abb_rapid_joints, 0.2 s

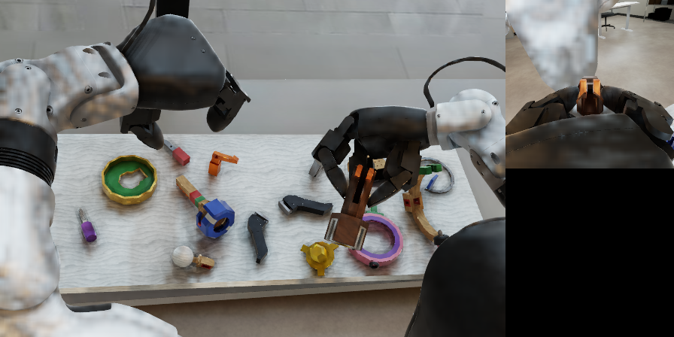R joints -60 -39 40 21 31 12 60, 259 -23 225, -89 38 -24, 41 91 -9, 23, tips -20 84 123, -18 115 115, -53 60 56. L joints -119 86 -117 16 -12 -56 0, 291 164 295, 21 -11 -97, 26 -95 17, 45, tips 4 55 129, 4 109 133, 42 40 58. Camera -135 202 780, 61 -16 -78, -8 -99 14
T_ROB_R: MoveAbsJ [-60.1,-39.0,39.7,20.5,31.1,12.4,59.7], vmax, fine, tool0;
T_ROB_R: g_MoveTo 22.6;
T_ROB_R: Set_thumb [-19.5,84.5,122.8];
T_ROB_R: Set_index [-18.1,114.6,115.2];
T_ROB_R: Set_middle [-53.3,59.9,56.4];
T_ROB_L: MoveAbsJ [-118.7,86.2,-116.6,15.7,-11.5,-55.7,-0.4], vmax, fine, tool0;
T_ROB_L: g_MoveTo 45.5;
T_ROB_L: Set_thumb [4.3,55.1,128.7];
T_ROB_L: Set_index [4.3,108.7,132.9];
T_ROB_L: Set_middle [42.3,40.4,58.4];

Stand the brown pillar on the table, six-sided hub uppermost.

T_ROB_R: MoveAbsJ [-63.1,-35.8,41.0,26.1,24.4,1.5,59.4], vmax, fine, tool0;
T_ROB_R: g_MoveTo 0.0;
T_ROB_R: Set_thumb [-19.6,84.4,122.8];
T_ROB_L: MoveAbsJ [-116.4,86.6,-112.9,15.3,-10.8,-54.9,-1.8], vmax, fine, tool0;
T_ROB_L: g_MoveTo 51.0;
T_ROB_L: Set_thumb [4.1,55.7,128.7];
T_ROB_L: Set_index [4.2,108.1,132.8];
